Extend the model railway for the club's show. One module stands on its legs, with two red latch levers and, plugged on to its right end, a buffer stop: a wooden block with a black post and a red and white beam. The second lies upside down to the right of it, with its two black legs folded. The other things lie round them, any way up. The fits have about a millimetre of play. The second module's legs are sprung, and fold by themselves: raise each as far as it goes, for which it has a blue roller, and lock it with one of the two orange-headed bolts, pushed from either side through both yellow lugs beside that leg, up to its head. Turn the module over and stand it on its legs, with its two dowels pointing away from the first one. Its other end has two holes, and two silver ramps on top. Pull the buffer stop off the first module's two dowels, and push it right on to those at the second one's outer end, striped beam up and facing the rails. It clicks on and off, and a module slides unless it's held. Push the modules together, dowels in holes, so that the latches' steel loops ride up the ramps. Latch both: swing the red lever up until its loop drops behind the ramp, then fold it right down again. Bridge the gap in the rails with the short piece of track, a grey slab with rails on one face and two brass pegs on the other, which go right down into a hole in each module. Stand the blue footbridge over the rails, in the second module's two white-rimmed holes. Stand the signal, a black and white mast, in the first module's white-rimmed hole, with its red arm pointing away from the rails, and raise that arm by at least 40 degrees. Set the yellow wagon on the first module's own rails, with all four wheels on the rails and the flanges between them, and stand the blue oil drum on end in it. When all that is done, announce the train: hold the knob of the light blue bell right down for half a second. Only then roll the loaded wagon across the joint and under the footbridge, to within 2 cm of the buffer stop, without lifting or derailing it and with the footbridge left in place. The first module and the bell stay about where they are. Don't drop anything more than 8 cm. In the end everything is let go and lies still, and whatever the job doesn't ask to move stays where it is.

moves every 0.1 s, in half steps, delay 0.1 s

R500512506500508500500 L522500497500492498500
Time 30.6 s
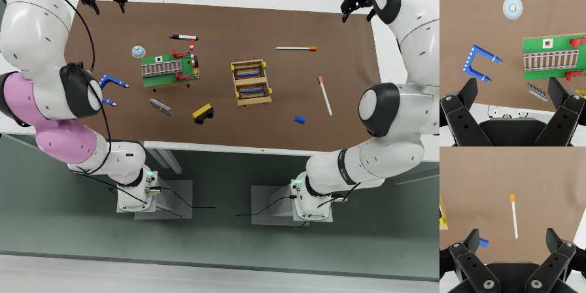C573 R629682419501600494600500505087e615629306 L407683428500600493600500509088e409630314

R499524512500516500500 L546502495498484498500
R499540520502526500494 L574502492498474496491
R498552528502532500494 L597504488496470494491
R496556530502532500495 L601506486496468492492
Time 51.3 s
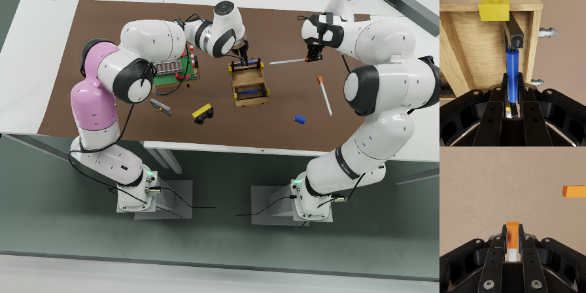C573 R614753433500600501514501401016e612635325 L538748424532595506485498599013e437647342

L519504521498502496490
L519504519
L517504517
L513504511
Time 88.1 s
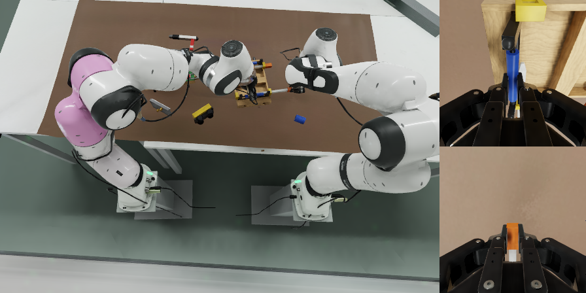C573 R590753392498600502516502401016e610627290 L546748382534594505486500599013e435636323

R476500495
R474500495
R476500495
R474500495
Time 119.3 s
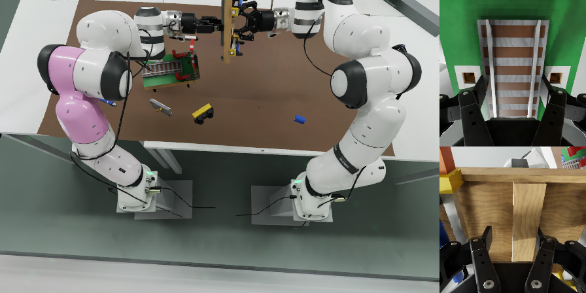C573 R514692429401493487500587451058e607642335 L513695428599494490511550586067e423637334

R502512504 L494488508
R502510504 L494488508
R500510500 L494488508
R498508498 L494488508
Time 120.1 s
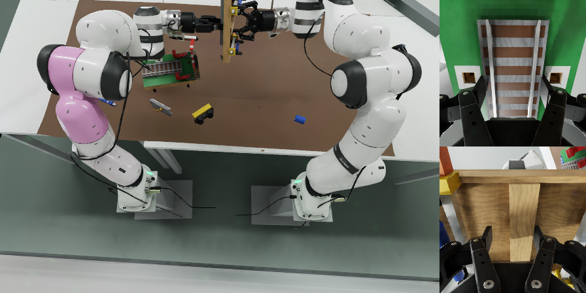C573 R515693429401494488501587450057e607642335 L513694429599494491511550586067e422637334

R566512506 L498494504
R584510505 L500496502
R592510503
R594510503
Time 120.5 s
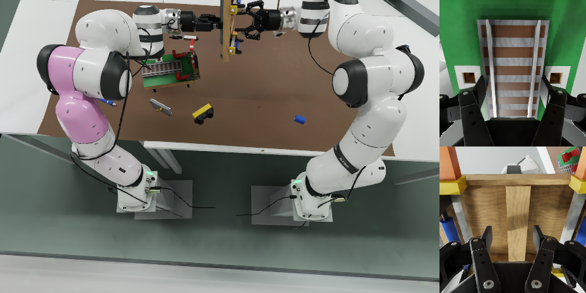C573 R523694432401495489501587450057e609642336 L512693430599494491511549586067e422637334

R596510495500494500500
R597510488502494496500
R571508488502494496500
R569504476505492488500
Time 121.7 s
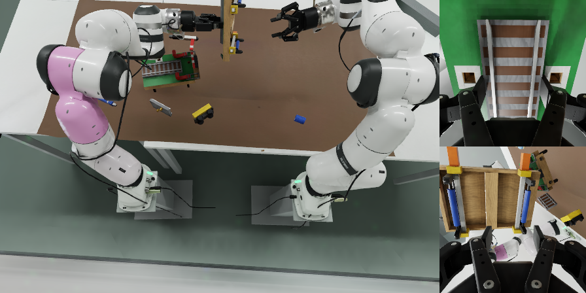C573 R558698427403519484524587458057e617638330 L513693430599494491510549587067e422637334

R577498444509492477500 L508528496506504530490
R587500441510492473500 L510532495506504536490
R569496448509494479500 L510526497504504530490
R573496446509492479500 L510526499506504532490
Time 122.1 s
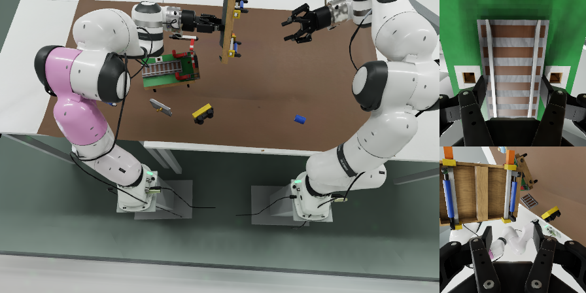C573 R569698423407532483536585462057e618636325 L513696429599505490506547588067e422636332

R577500442511492477500 L510532499506504534490
R587502439511490475500 L512536501506504538490
R569500446511492481500 L510528501506502532490
R571498444511492481500 L510528501506502532490
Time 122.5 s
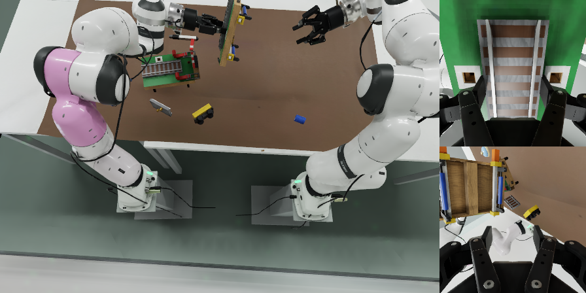C573 R581699419412544482548581465057e619634320 L514700429598519489502546589067e422636331

R575500442511490479500 L508530502508502534490
R585504437513488475500 L508534504508502538490
R567500444511490481500 L506526504508502532490
R569498444511490481500 L506524506508502532490
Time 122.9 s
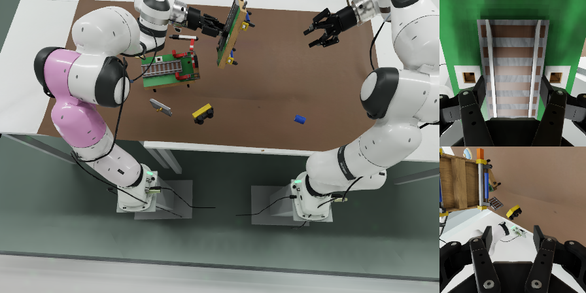C573 R592700414419556482558575470057e620632316 L515704428594532488497543590067e422635330

R575502442511490477500 L506526506508502534490
R585504437512488473500 L506530506508502538490
R567502446511490481500 L506524508508502530490
R569500446511492481500 L506524508510502531490
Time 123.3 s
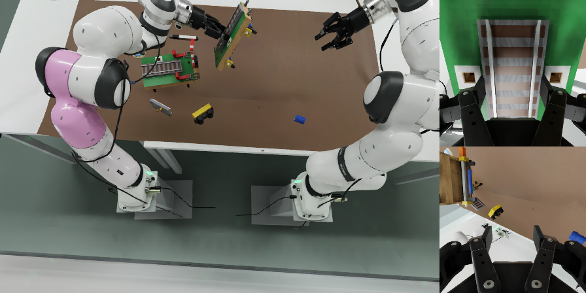C573 R603700410427566482568568475057e620630312 L516707427588545487493540591067e423635329

R575504446511490477500 L505528510510502533490
R585508443512490473500 L505532510512502539490
R583508445512490473500 L509536512513502545490
R577506446513490475500 L513540511515502549490
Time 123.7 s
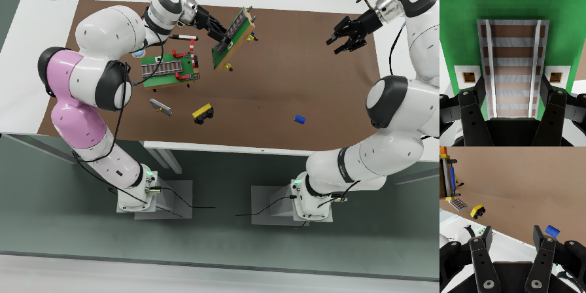C573 R615700405437575483577560479057e620629307 L517711426580558487489536593067e425635328

R552504455509492483500 L515542513517504553490
R526504464508494492500 L515544517517504555490
R510506471506494498500 L515546521519504555490
R505508476504494498500 L518550527519504555490
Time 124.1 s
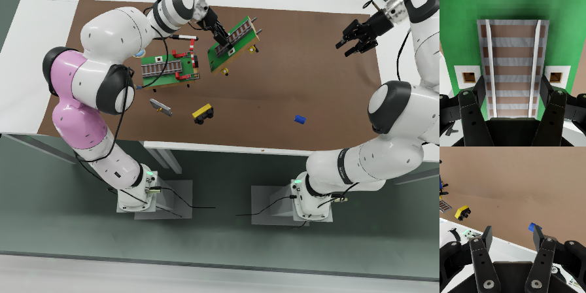C573 R622700402443581485582554482057e619628303 L518716424562577488484528595067e427635327

R505510476502494498500 L518552529519504555490
R505508476502494498500 L520552531519506555490
R503504480 L520550533521506555490
R503500486 L518550531521508557490
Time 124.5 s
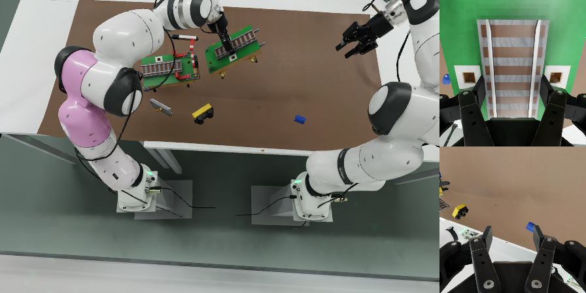C573 R623701400444581484583554484057e619628302 L519723423540591491480518596067e432637328

R502498492 L516548529519508557490
L512544529519508559490
L510548533517506547490
L506550538516506537490
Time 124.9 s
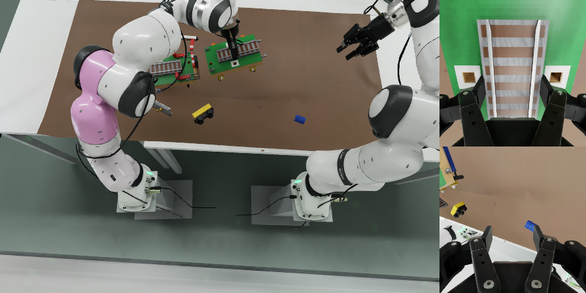C573 R623701398444582485583554485057e619628300 L522730422515599496480508598067e440641331

R500502504 L502548538514506527490
L494538536513504521490
L492530533511504517490
L494520530511504513490
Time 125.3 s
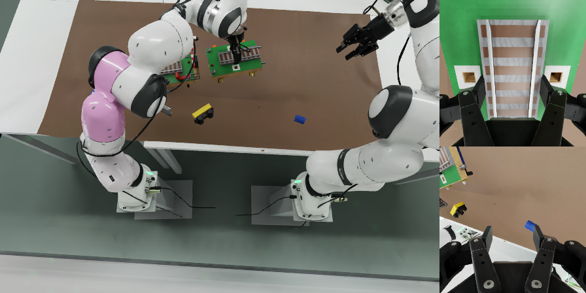C573 R623701398444582485583554486058e619628300 L523738423506600497480504598067e446645333

L496516528511504511490
L496516528513504511490
L498518528513504511490
L498522530513504509490
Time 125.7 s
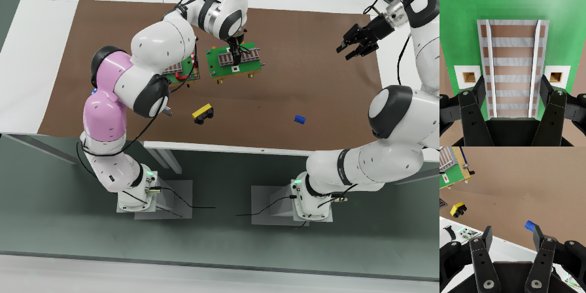C573 R623701398444582485583554485058e619628300 L523740423504600496480504598067e447646333

L498520530513504509490
L498516530513504509490
L498510530514504507490
L498506530514504507490
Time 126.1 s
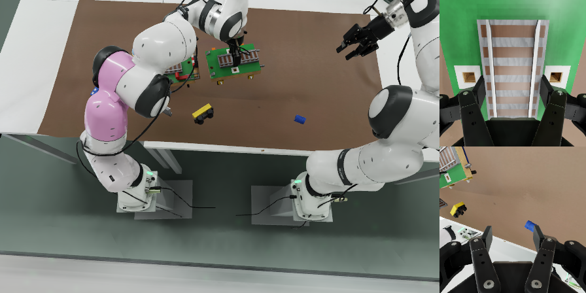C573 R623701398444582485583554485058e619628300 L522742423504600496480505598067e448647334

L498504528514504507490
L497504526512504507490
L499504520510504507490
L501504514506502506490
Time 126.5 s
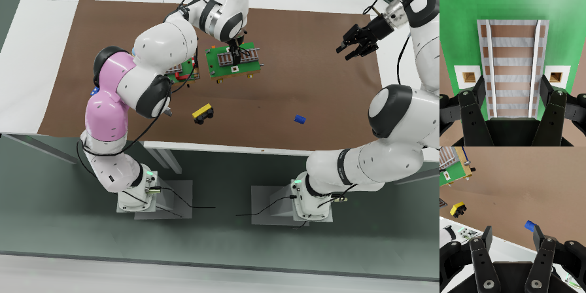C573 R623701398444582484583554485058e619628300 L522742425502600500481501598067e448647334

R500496502 L503502510
L502500508
L500498506
L500498504
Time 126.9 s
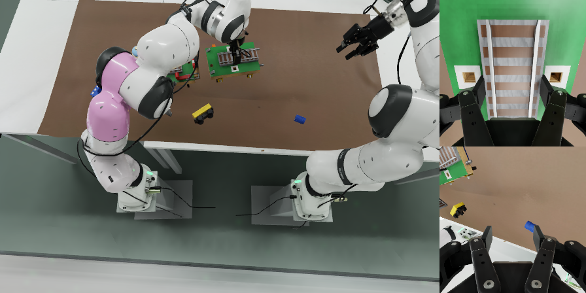C573 R623701399444582485583554485058e619628300 L522743427500600502482498598067e449648334

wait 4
L498502496
L498506496498502500490
L498510496
L498514496
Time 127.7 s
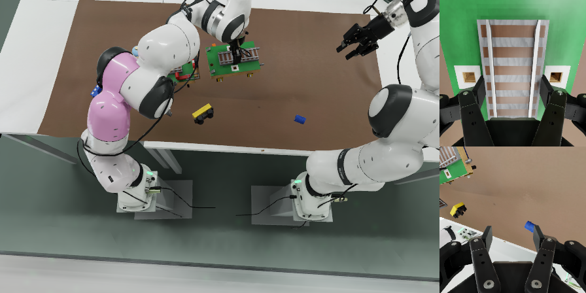C573 R623701399444582485583554485058e619628300 L523743427500600502482498598067e450648334

L498518496
L500520498
L500518498
L500518498
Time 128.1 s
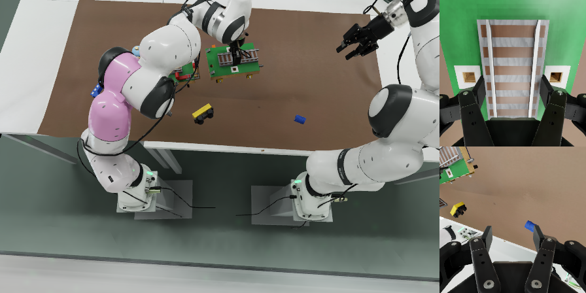C573 R623701399444582484583554485058e619628300 L522745427499600502482498598067e450649334

L502518500
L502516500
L502516500
L502516500
L502516500
L502516500
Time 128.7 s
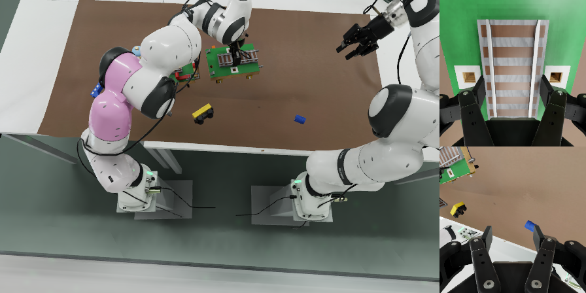C573 R623701399444582484583554485058e619628300 L522746427499600502482498598067e451649334

L500516498
L500514496
L500514496
L500514496
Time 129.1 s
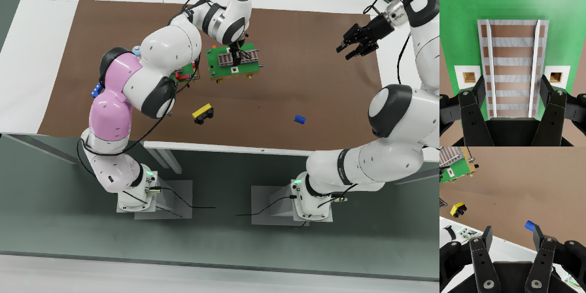C573 R623701399444582484583554485058e619628301 L522746427499600502482498598067e451649335

L500514496
R476504503502498498500 L500508496
R454510507502498496500 L500500498500500500490
R428516510504496492500
R411520513507496490500
R406524509507496490500
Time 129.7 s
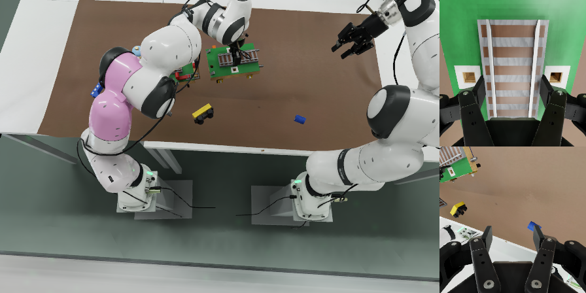C573 R617701400446582483584552487058e618628301 L522746428499600502482498598067e451649335

R404524503509498489500 L500500498500500500516
R408524499509498487500 L500500498500500500516
R408520495511498487500 L500500498500500500516
R435514490510500491500 L498500496500500500511
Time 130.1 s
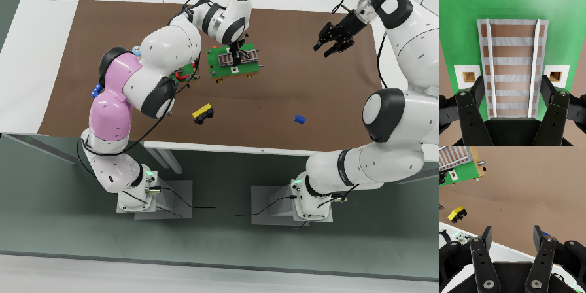C573 R602705404451585482587548490058e615628301 L523746428500600503482497598076e451649335

R435514490509500489500 L496490494
R435516492511500489500 L496476492
R424520494511500487500 L496464492
R439516491509500489500 L496464492
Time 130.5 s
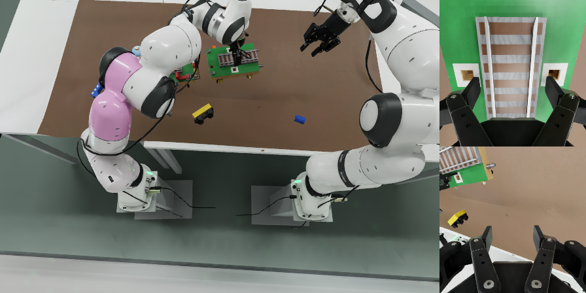C573 R590707406454587484589545493058e613627300 L523745428500600503482497598082e450649334

R437518492509498489500 L493454490
R438518494509498487500 L491448490
R428520496511498485500 L491442490496500504500
R444518495509498487500 L492452492496500506500
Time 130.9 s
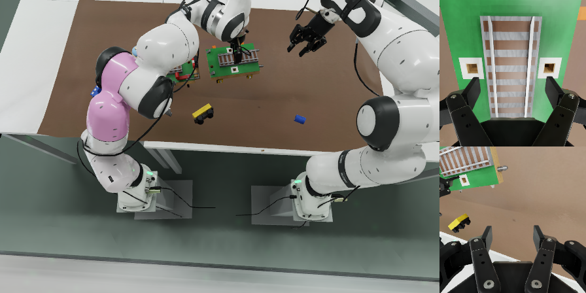C573 R579709407458589485591542495058e611627300 L523740428502600503482497598082e449648334

R440520497509498487500 L485452491496500506500
R440522501509498487500 L479452491
R430526508509498487500 L473448492496498504500
R444524507507498490500 L474456493
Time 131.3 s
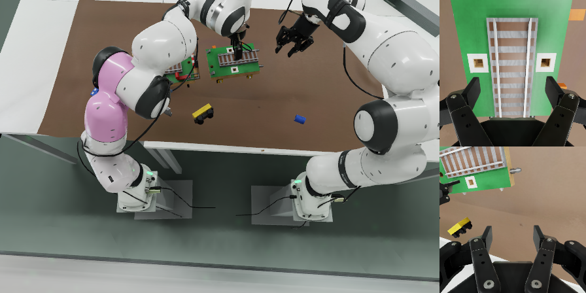C573 R568710407463592486593537498058e610627300 L523734427502600503483497598082e448646333

R440528509507496490500 L451464489498498502500
R435528516507496488500 L429470484498500500500
R425528520509496487500 L407476477498500498500
R439520520507498490500 L419482477
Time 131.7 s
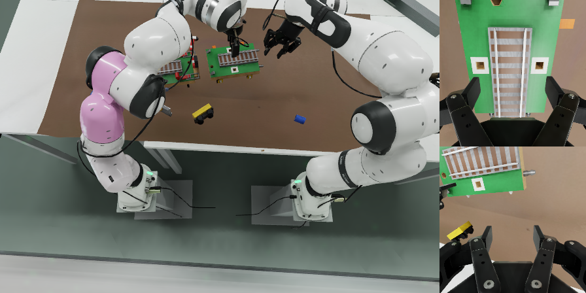C573 R557713407468594488594533500058e608628301 L518729428502600503482497598082e444644331

R433520522507498490500 L414484473500502496500
R431518524507496490500 L410488471500504494500
R419520527507496490500 L402492470500504492500
R435518524508496492500 L418494473500502494500
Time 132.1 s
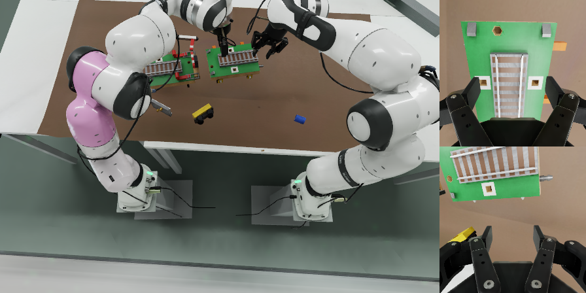C573 R546716408472595489596528503058e606629305 L507727426505600503481498598082e436638327

R429520526508496492500 L414494471500502494500
R427520528507496490500 L412494471502502494500
R416520529507496490500 L404496471502504492500
R431516524508498492500 L422496474500502494500
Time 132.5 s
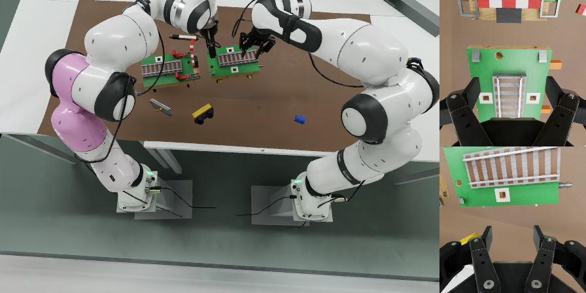C573 R536718409477597490597523505058e603631311 L496727424508600503481498598082e427634323

R425518526508496494500 L418496473500502494504
R423518526508496492500 L414496473502502492500
R414520529507496490500 L406498473502504492500
R429516524508496494500 L422498474502504494500
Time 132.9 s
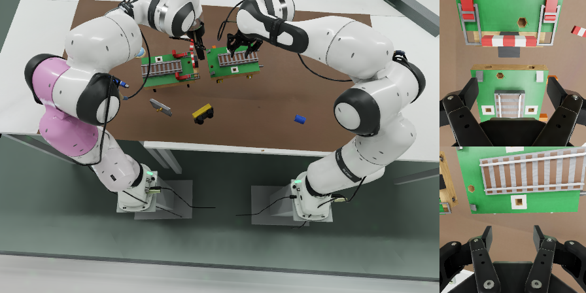C573 R525720411482598492598519508058e600633317 L485727422512599504482499598086e419631318

R423518524506496494500 L420498473500502492500
R421518525506496492500 L418500473502502492500
R411518527507496490500 L408502473502502492500
R427514520506496492500 L425500476502502492500
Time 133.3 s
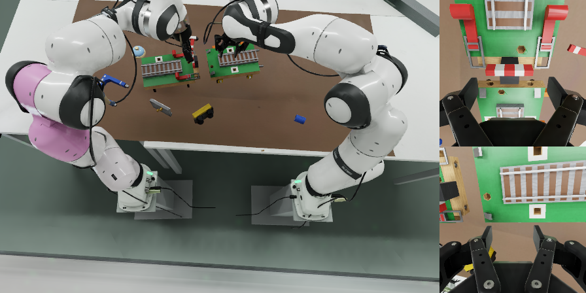C573 R514723413486599494598515510058e595637324 L473728420515599504482499598086e412630314

R423516518504496492500 L422502474502502492500
R421516521504494492500 L420504475502502492500
R411516523505494490500 L410508475501502490500
R427512520506496492500 L429504478502502492500
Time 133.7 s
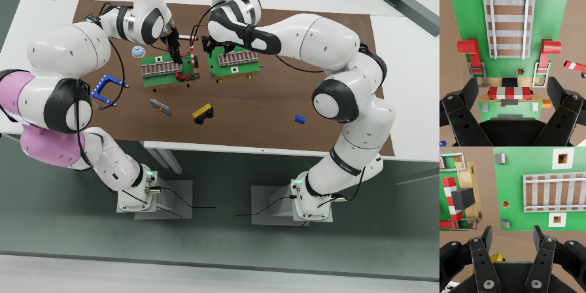C573 R503725415490599496599510512058e589643330 L462729418518598505482499598086e405629309

R423514520506496492500 L431508478502502492500
R429514522506496492500 L439510477502502492500
R433512522506496494500 L441512479500504492500
R437510520504496494500 L445512481500502494500
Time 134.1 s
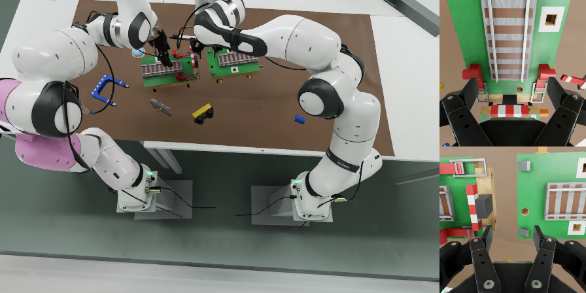C573 R492727416495600497599506514058e582650335 L452732416521598505482499598086e400629306

R449508519504496494500 L457506482500502494500
R457506518504498496500 L469506486502502494500
R463504518506498496500 L477508487502502494500
R469504516506498496500 L479508489
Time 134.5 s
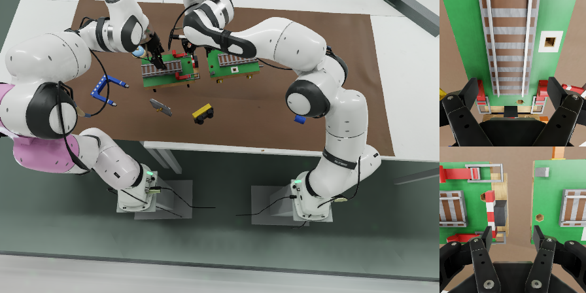C573 R485729417497600497599503515058e575657339 L445734415523597505483499599086e398629304

R471502512506498496500 L481508489
R473502510506498498500 L483506491
R473502510504498498500 L483506491
R474502509504498496500 L486506493
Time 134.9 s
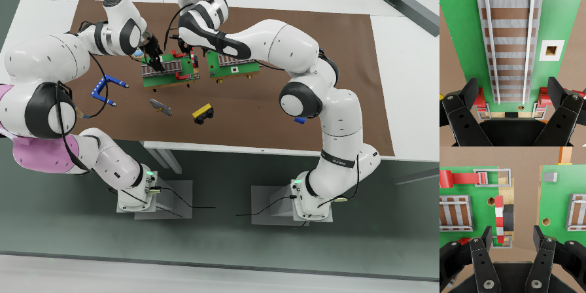C573 R482730418498600498599502516058e572662340 L443737414523597505483499599086e397629304

R480500509 L488502493
R482500509 L492498494
R486500509 L494494494
R490498507 L494492496
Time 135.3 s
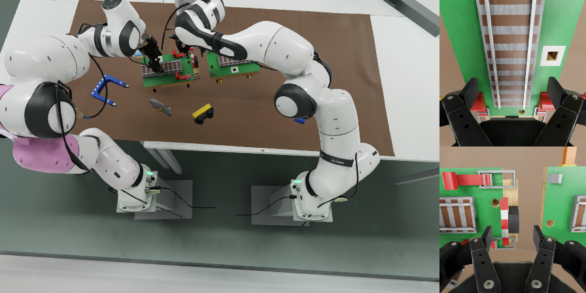C573 R480730419499600498599501516058e569665341 L442738414523597505483499599086e397629304

R492496506 L496492496
R494496504 L496492496
R494498502 L496492496
R496500500 L500494494
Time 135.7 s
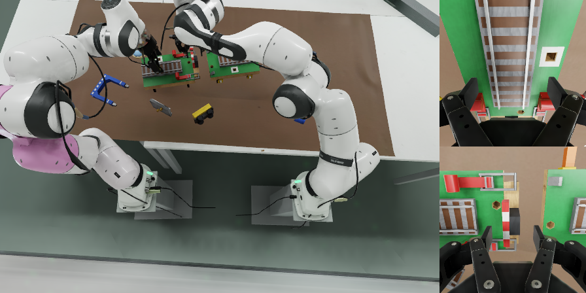C573 R479730419500600499599501516058e568666341 L442738414523597505483499599086e397629304

L502496494
L504498494
L506500496
L504500498
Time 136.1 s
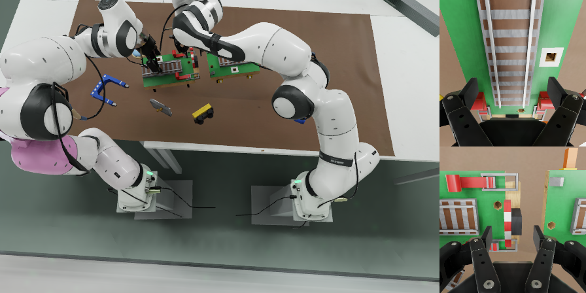C573 R479730419500600500599500517058e568666341 L441737414525597506483498599086e395629303

L504500500
hold
R500510500 L506508500
R502522500500502502500 L506514502
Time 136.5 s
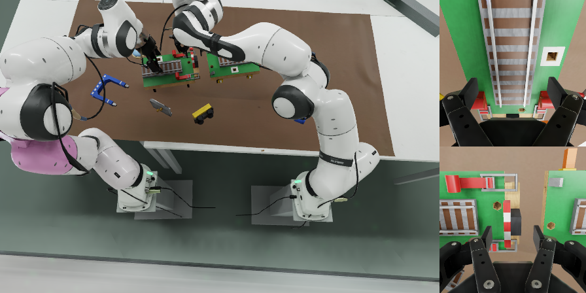C573 R479730419500600500599500516058e568666341 L441737413525597506483499599086e395629302

R500534500 L506526502
R500542500 L506532506
R502544498 L505536510
R504534498 L503532516
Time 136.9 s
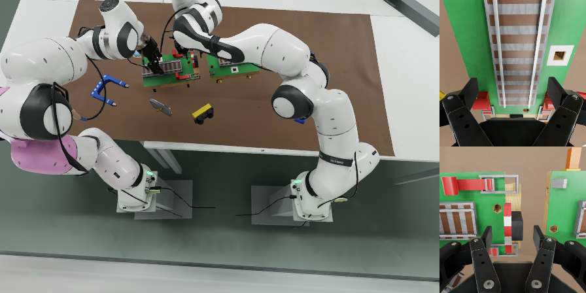C573 R479734420500600500599500516058e568667341 L443739412526596504484500599086e395629303

R506526498 L501530518
R506522498 L501528518
R506520498 L501528518
R506522498 L501530518
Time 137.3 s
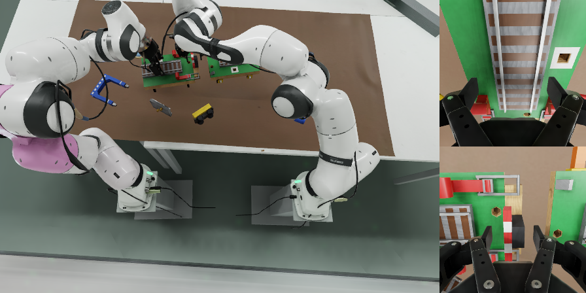C573 R478738420500600500599500516058e568667342 L444741412526596504484501599086e397629304

R506524498 L501530518
R506522496 L501528518
R506516496 L499522518
R506510498 L499518518
